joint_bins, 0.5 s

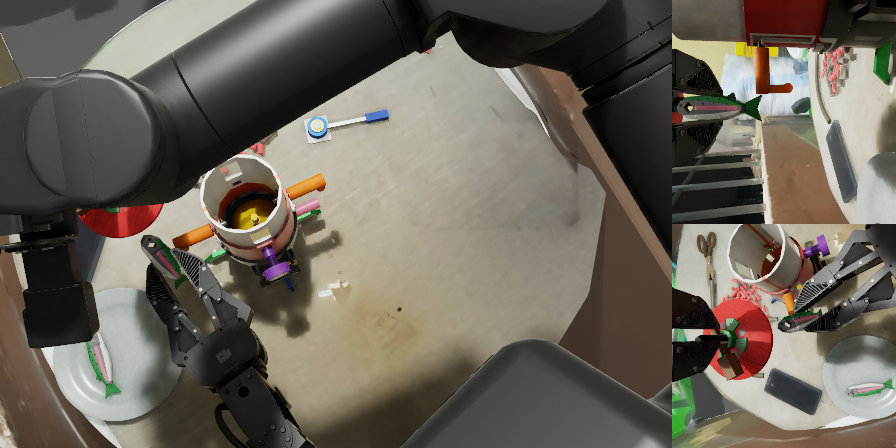R joints -107 -6 100 -89 0 23 87, 474 86 335, 22 -13 -97, 50 86 0, 12. L joints -30 50 -86 -129 -139 5 -79, 398 94 208, 97 -2 -25, 3 100 2, 26. Camera 182 20 1005, 17 -13 -98, -61 -79 0

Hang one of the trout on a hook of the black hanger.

128 128 128 128 128 128 128 0 134 114 131 149 96 141 127 0
